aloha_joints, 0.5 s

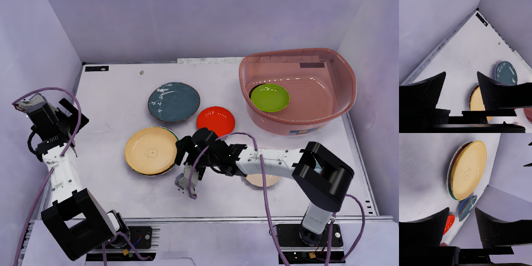R joints 57 100 57 3 -10 -98, 267 96 104, 27 73 -63, 22 59 78, 67. L joints 32 71 52 -14 7 -19, 330 468 187, 77 34 -54, 56 -76 33, 82. Camera -171 20 961, 51 2 -86, 0 -100 -3
[0.552, 1.232, 0.904, -0.246, 0.120, -0.331, 0.99, 1.003, 1.738, 1.000, 0.052, -0.179, -1.710, 0.81]

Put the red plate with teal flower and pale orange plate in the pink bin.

[0.552, 1.234, 0.908, -0.266, 0.113, -0.337, 1.00, 1.005, 1.736, 0.985, 0.061, -0.188, -1.711, 0.81]
